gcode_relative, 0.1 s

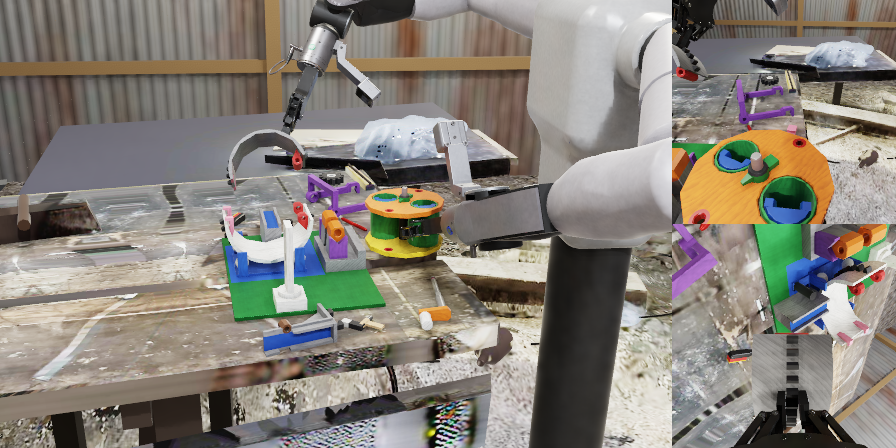R 496 -256 180, 40 52 -76, 1 82 57, 11. L 267 -29 69, 19 -89 -42, -98 -21 1, 51. Camera 489 1137 531, -6 -93 -36, -100 6 0

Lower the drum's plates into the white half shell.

T1 G91 G1 X0.0 Y0.0 Z0.0 A0.0 B0.0 C0.0 S0.0
T2 G91 G1 X1.3 Y0.1 Z3.0 A1.6 B-2.8 C-2.7 S9.3
